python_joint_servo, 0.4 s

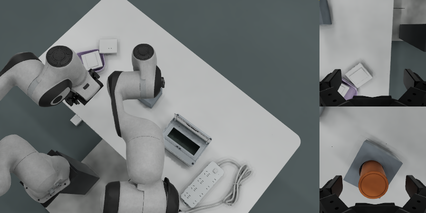R joints 14 25 26 -94 -12 115 142, 536 139 154, -1 -1 -100, -59 81 0, 85. L joints 0 -43 0 -140 1 98 44, 330 252 315, 1 2 -100, -100 0 -1, 85. Camera 224 -202 1424, 21 18 -96, 66 -75 0
right.servo_j([0.246, 0.436, 0.457, -1.637, -0.211, 2.007, 2.481])
right.gripper.move(0.085)
left.servo_j([-0.007, -0.742, -0.001, -2.447, 0.014, 1.716, 0.776])
left.gripper.move(0.085)

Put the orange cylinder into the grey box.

right.servo_j([0.256, 0.478, 0.447, -1.642, -0.228, 2.069, 2.501])
